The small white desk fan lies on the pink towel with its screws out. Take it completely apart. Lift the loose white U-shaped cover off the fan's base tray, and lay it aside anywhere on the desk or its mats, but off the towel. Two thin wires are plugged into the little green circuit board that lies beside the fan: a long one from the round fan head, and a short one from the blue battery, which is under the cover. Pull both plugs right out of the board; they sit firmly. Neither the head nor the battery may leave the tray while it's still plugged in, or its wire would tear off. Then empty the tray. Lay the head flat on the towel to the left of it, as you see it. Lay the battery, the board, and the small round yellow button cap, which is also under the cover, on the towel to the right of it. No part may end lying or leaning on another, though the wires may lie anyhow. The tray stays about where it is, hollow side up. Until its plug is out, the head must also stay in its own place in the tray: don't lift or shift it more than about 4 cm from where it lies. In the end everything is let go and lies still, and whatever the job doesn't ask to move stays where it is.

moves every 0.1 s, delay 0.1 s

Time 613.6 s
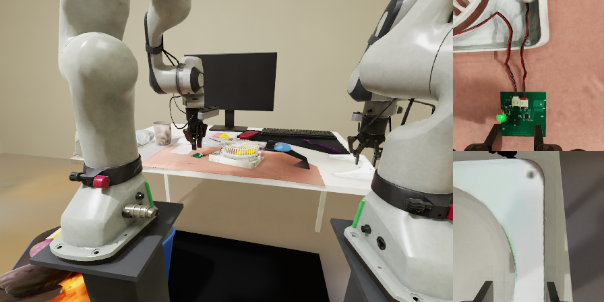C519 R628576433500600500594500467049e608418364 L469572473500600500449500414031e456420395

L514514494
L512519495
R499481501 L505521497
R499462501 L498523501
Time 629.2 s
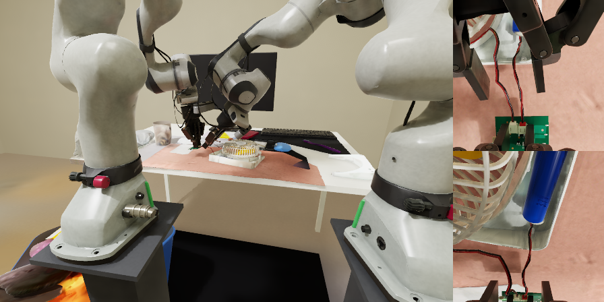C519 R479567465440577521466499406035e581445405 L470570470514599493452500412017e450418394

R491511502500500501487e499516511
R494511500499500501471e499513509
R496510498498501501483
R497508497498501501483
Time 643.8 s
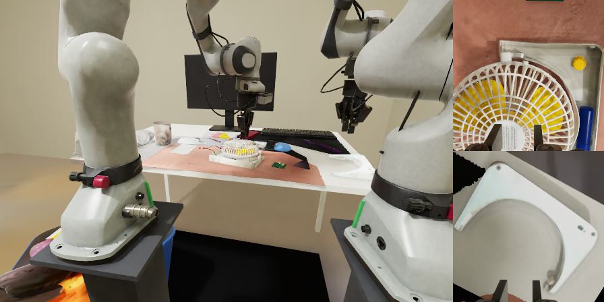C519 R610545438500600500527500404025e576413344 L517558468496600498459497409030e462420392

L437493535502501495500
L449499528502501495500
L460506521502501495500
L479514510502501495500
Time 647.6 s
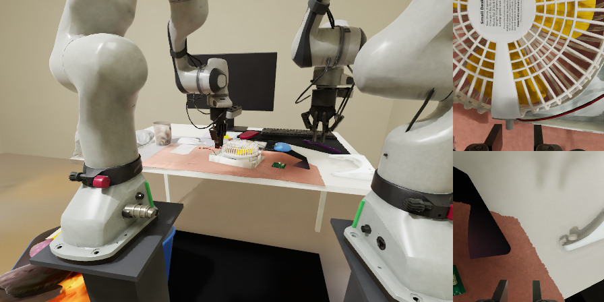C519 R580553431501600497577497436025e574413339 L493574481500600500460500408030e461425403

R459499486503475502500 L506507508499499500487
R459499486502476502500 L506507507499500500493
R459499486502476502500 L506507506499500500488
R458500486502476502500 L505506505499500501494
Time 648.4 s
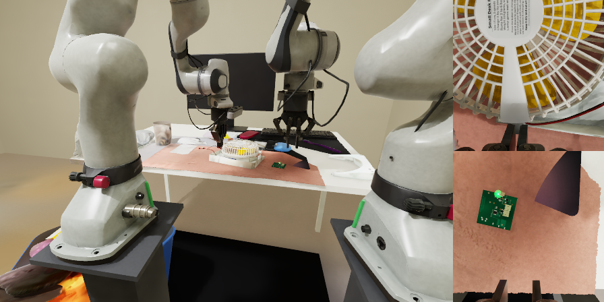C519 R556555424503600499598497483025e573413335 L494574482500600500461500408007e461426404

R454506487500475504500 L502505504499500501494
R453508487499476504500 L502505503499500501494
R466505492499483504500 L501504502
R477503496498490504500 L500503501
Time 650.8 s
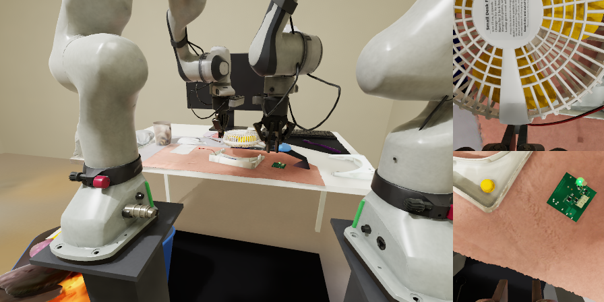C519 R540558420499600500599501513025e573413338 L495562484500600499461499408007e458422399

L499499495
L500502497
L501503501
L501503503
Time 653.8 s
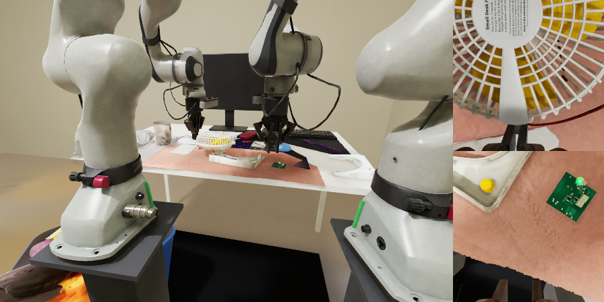C519 R540558420499600500599501513025e573413338 L467564481498600498459497409007e448419396

L437493475502505498494
R493500511500497499500 L437494475502505498494
R486500522500495499500 L438494476502506498494
R479501532500493499500 L444497478502506498494
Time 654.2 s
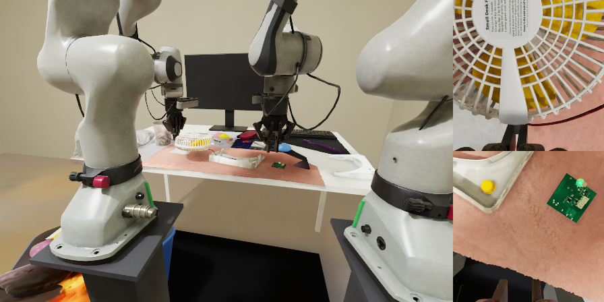C519 R539557421500600500599500514025e573413338 L444564476498600498455497411007e441416392

R473505537498492500500 L450501479502505498494
R468510539497493502500 L467511482502504498494
R465513539496493503500 L482520486502504498494
R464514540496494503500 L495525489502503498494
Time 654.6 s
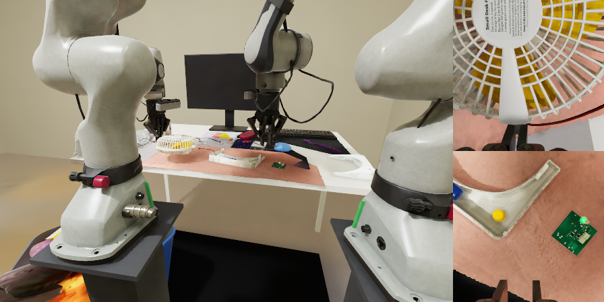C519 R535555431503600503597497524025e574413347 L428565473498600499452498412007e437416391

R463514539496494503500 L501529492501502498494
R466519535496495503500 L503528494
R471523530497496503500 L503524496
R479530520497498502500 L502516497
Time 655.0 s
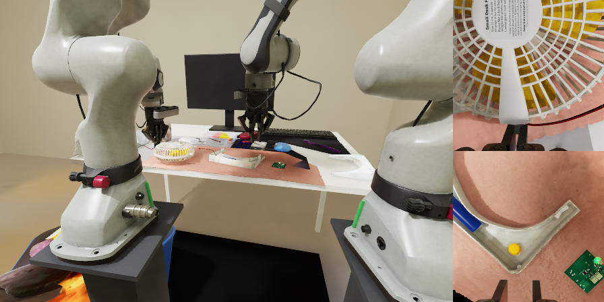C519 R528555442502600502595498531025e578416362 L427572471498600499451498413007e439418396

R485535510497499502500 L501508498
R487530503 L500503498501500497514
R488523501 L501502498501499497509
R488515502 L501502498501500497520
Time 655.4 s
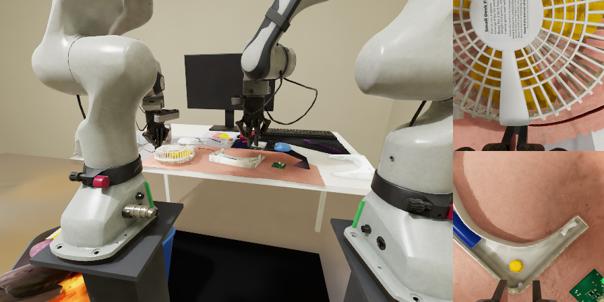C519 R526561445501600499594499533025e581419373 L427575471498600499450498413012e440419398

R489512503 L500502498501500498509
R490510502 L500502498501500499510
R493508501 L500502497
R497505501 L501501497
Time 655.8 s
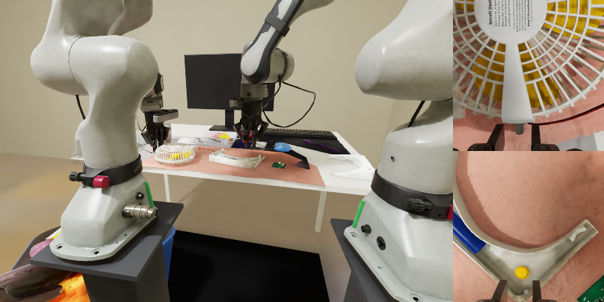C519 R524564446500600500594500533025e581420376 L427575471500600500451500413027e439419399

R499502501 L501500497
L501499498
hold
R501498499
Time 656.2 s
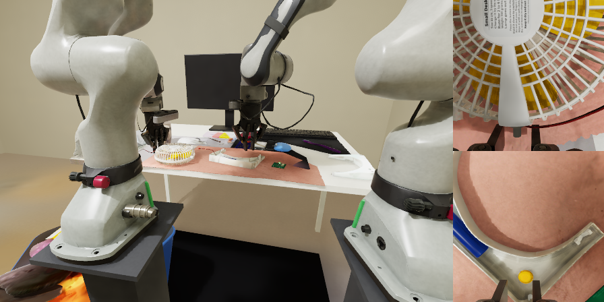C519 R523565446499600499594501533025e581421378 L427576471500600500451500413027e439419399

R502498499
R502499499
R502499499
R502499499
R502499499
R502499499
R502499499
R502499499
R502499499
R501499499
R501499499
R501499499
R501499499
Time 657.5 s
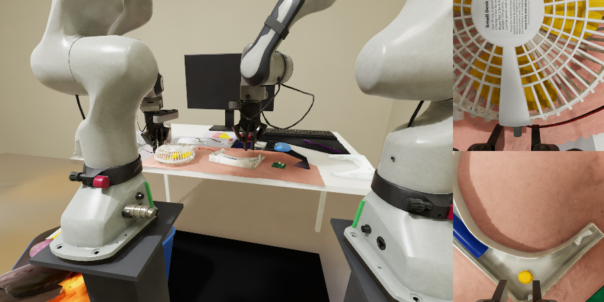C519 R523565446499600499594501533025e581421378 L427575471500600500451500413027e439419398

R501499499
R501499499
R501499499
R501499499
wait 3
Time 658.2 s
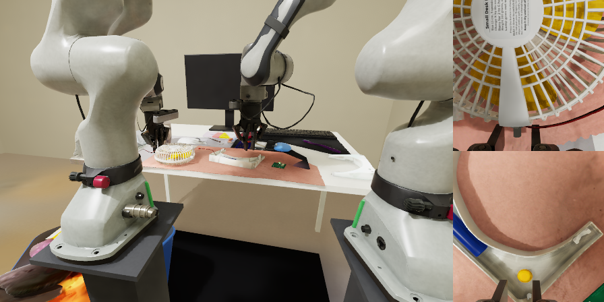C519 R523565446500600499594500533025e581421377 L427575471500600500451500413027e439419398

hold
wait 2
R500510502500506500500 L497492501
R501520503500511500500 L495483502
R500525503500509500500 L494474503
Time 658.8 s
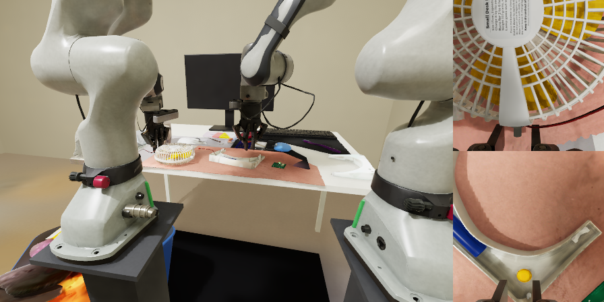C519 R524565446500600500595500530025e581421377 L427575471500600501451500413027e439418397

R497530502499505501500 L493468503
R494531500498502502506 L491459504
R493531499497501502506 L490453505
R494526498497500502505 L489451506
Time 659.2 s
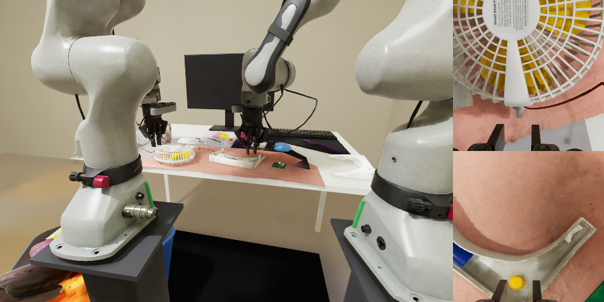C519 R525570446501600502597498524028e581423380 L426567471501600501450501413027e436416390

R495521497 L488453507
R495517498 L487459506
R495514499 L487472505499499503500
R495513498 L487477504499499503500
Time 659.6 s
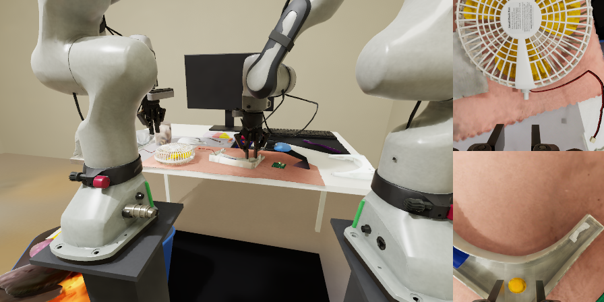C519 R525573445500600501597500524030e582424383 L425554473503600501450502414027e432413380

R496512498 L486481504498499504500
R496512497 L486482505498499504500
R496512498 L485482505499498504500
R497512498 L486483505499498504500
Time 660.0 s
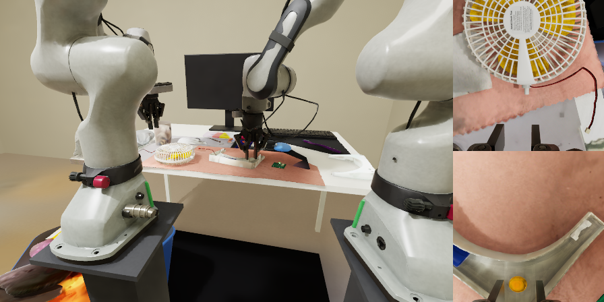C519 R525574445500600501597500524030e582424383 L425549473503600501449502414027e431413376

R497512498 L486484504499498504500
R497512498 L486485504499499504500
R496511499 L486485504499499504500
R496511499 L486486504499499504500
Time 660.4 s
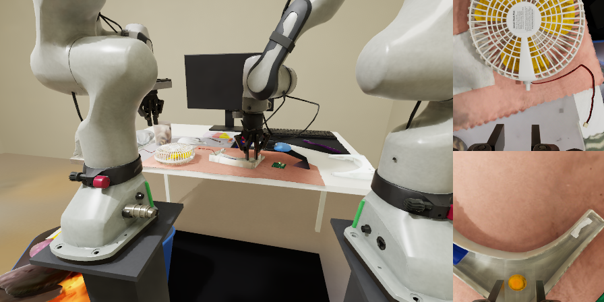C519 R525574444500600500597500524030e582424383 L424546473504600501450503414027e430413374

R496511499 L486489504499499504500
R496511500 L487492504499499504500
R496510500 L487494503499499505500
R496507500 L487494503498499505500
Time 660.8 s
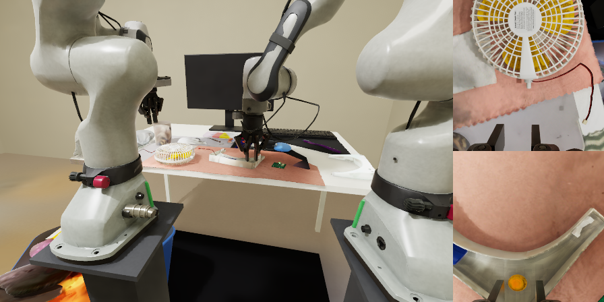C519 R525575444500600500597500524030e581425384 L424544473504600501450503414027e430412372

R497507500 L487495503498499504500
R498506500 L490495504499498503500
R498503502 L493497503
R498500504 L497500502
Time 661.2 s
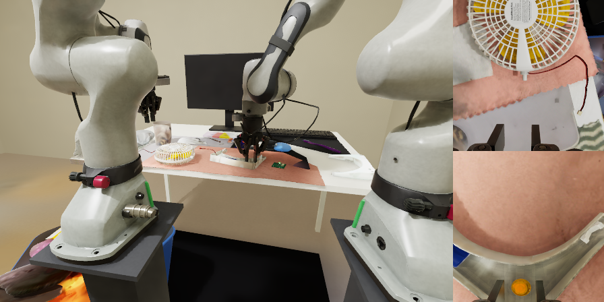C519 R525577443500600499597501524030e581426385 L421543474501600500450501413027e430412372

R498498504
R499497503 L501502501
R500497501 L501502501
R501498499 L500502500
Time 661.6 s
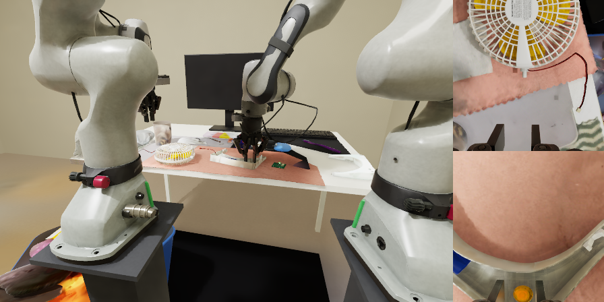C519 R524577444499600499597501524030e581426386 L421542474500600500451500413027e430412372

R502498498 L499502500
R502498499 L499502500
R502498499 L499502500
R502498499 L500502501
R502498499
R502498499
R502498499
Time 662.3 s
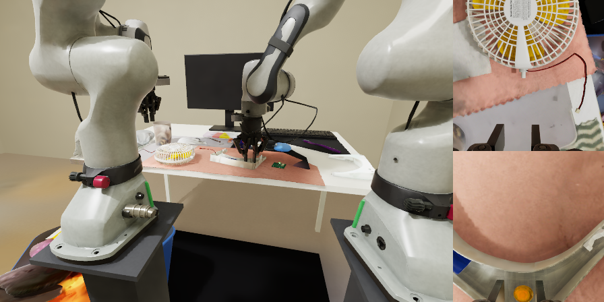C519 R524577444499600499597501524030e581426386 L421543474500600499451500413027e430412373

R501498500
R501498500
R501498500
R501498500
R501498500
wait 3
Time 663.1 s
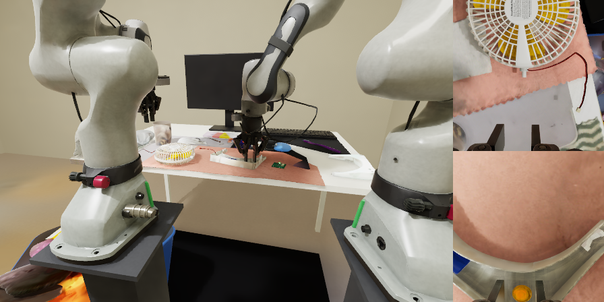C519 R524577444500600499597501524030e581426386 L421543474500600500451500413027e430412373

hold
R500500498
R500504498
R500508498
R500512498
R500515499
R499514500
R497513500
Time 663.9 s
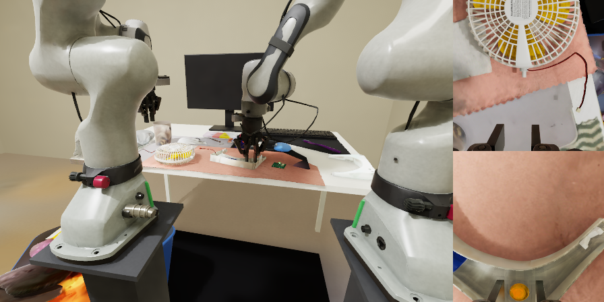C519 R525577444501600500597499525030e581426386 L421543474500600500451500413027e430412373

R496512500
R496512501
R496512501500501502492
R496511501500501502492
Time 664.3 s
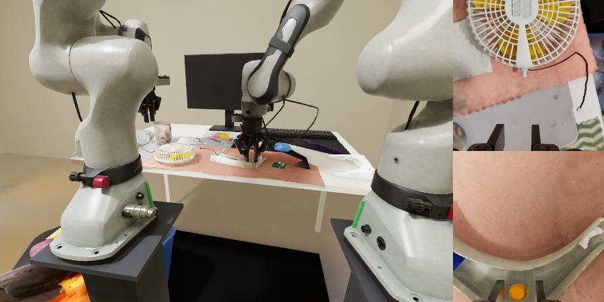C519 R525578444501600500597499525030e581426386 L421543474500600500451500413027e430412373

R496511500499501502485
R496508500499501501493
R497504501499500501487
R497505500499500501493
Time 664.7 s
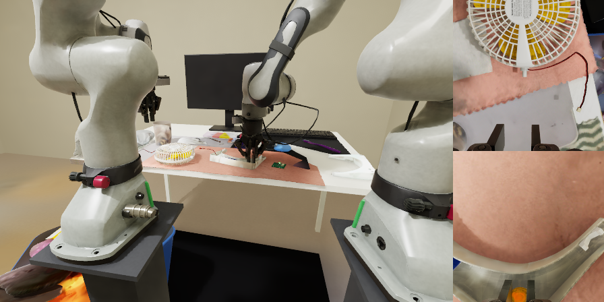C519 R525579444501600500597499524016e581427387 L421543474500600500451500413027e430412373

R497505500499500501484
R497505500499500501484
R497505500499500501484
R497504500
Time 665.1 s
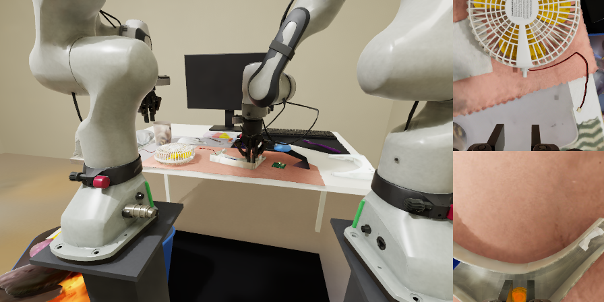C519 R525579444500600500597500524015e581427387 L421543474500600500451500413027e430412373

R496496501
R496488501
R496480502
R497472503
R500466503
R504461504
R506466502
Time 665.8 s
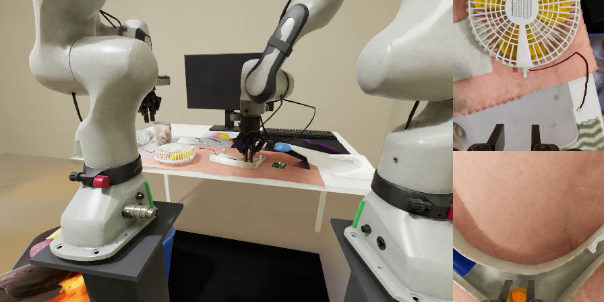C519 R522576445498600499597502523015e581426386 L421543474500600500451500413027e430412373

R507473500
R507480498
R506484496
R506487497
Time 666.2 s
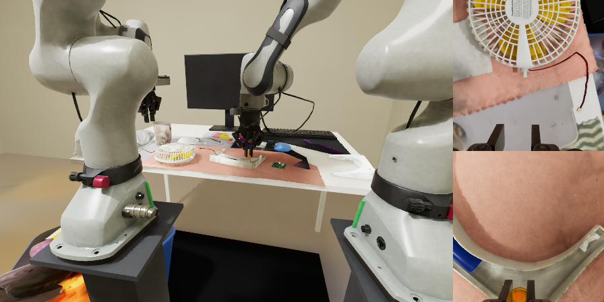C519 R523571446499600499597501524015e582424382 L421543474500600500451500413027e430412373

R505491497
R504495497
R502499497
hold
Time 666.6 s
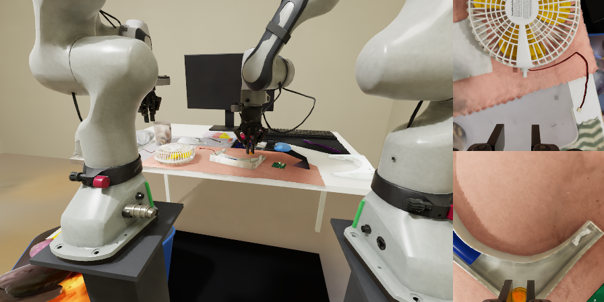C519 R524568445500600499597500524015e581422379 L421543474500600500451500413027e430412373

hold
R498501501
R498501502
R498501502
R498501502
R498501502
R498501502
R498501502
R498501502
R499501502
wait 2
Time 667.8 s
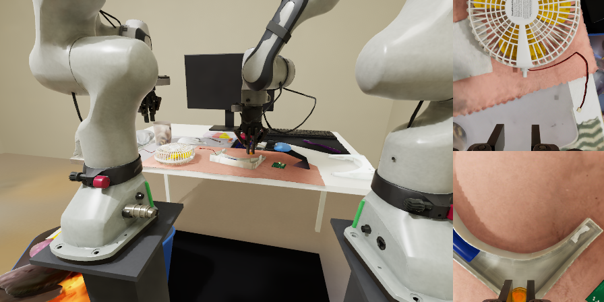C519 R524568445500600499597500524015e581422379 L421543474500600500451500413027e430412373

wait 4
R512501508500505500490
R525502515500511500490
R538502522500516500490
R545502526500520500490
R547501527500522500490
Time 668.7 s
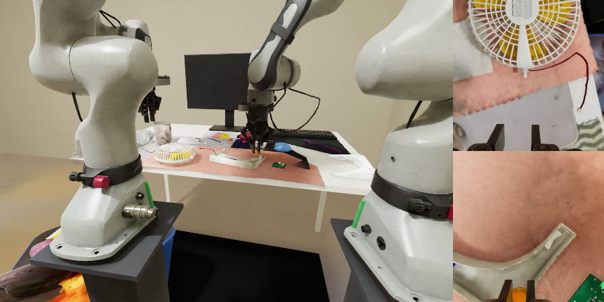C519 R532568449500600499599500515015e583422379 L421543474500600500451500413027e430413373

R546500526500522500490
R544501526500523500490
R543502525500523500490
R534511520500519500490
